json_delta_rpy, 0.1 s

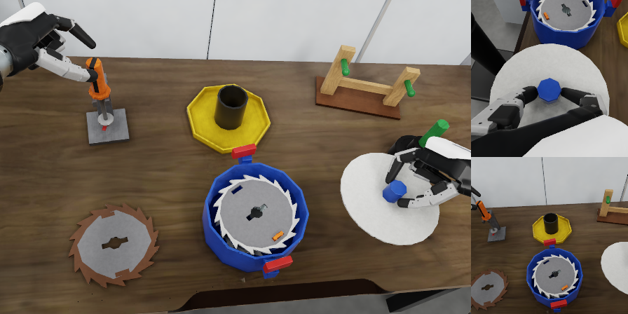R 344 -239 135, -9 63 -77, 99 13 -1, 31, tips -5 116 184, -5 166 179, -14 122 115, -33 124 111, -52 127 109. L 591 273 220, 7 -82 -57, 100 3 7, 52, tips 9 105 184, 8 176 179, 17 124 114, 36 124 110, 55 128 108. Camera 84 181 724, 50 -20 -84, -16 -98 14

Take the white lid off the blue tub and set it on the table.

{"right": {"position": {"x": -0.9, "y": -27.3, "z": -3.6}, "rotation": {"roll": 0.3, "pitch": -0.2, "yaw": -2.7}, "grip": 0.00}, "left": {"grip": 0.48}}
